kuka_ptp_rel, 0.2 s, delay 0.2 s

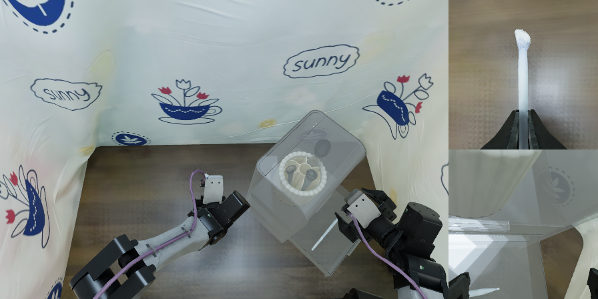R joints -18 45 35 -34 -26 -57, 258 -320 200, 75 21 -62, 56 -71 44, 89. L joints -51 107 61 -21 -36 -42, 323 66 74, 65 12 -75, 2 -99 -14, 6. Camera 60 40 938, 45 -3 -89, -3 -100 2

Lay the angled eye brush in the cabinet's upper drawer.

R: PTP_REL {A1 0.40, A2 4.14, A3 4.47, A4 -4.92, A5 2.25, A6 -0.70}
R: GRIP(89.6)
L: PTP_REL {A1 -4.54, A2 -1.33, A3 0.14, A4 -3.11, A5 -0.85, A6 -0.77}
L: GRIP(0.0)
